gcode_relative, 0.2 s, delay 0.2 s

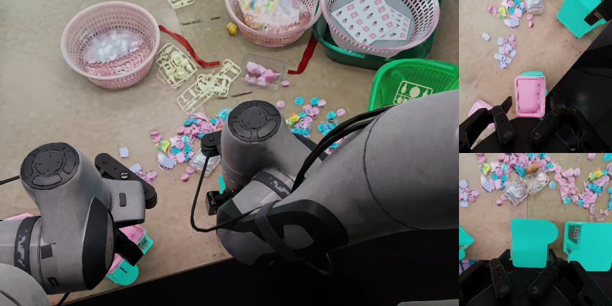R 346 -113 71, 0 0 -100, 0 -100 0, 88. L 341 145 95, -1 1 -100, -80 -60 0, 88. Camera 67 -2 955, 41 -12 -90, -27 -96 0

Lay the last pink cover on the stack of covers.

T1 G91 G1 X-0.7 Y0.3 Z-0.8 A0.2 B0.1 C0.0 S88.4
T2 G91 G1 X-0.1 Y0.2 Z-0.8 A0.0 B0.0 C0.0 S88.1
